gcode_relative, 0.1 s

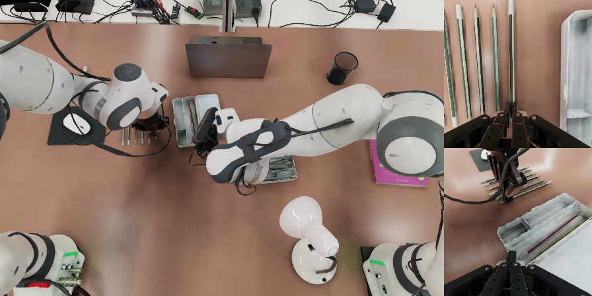R 395 105 40, 25 62 -74, 93 -37 1, 1. L 442 265 17, 0 0 -100, 13 -99 0, 6. Camera -23 14 965, 39 0 -92, 3 -100 1

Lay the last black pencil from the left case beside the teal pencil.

T1 G91 G1 X0.0 Y0.0 Z0.0 A0.0 B0.0 C0.0 S0.2
T2 G91 G1 X0.0 Y0.0 Z0.0 A0.0 B0.0 C0.0 S0.3
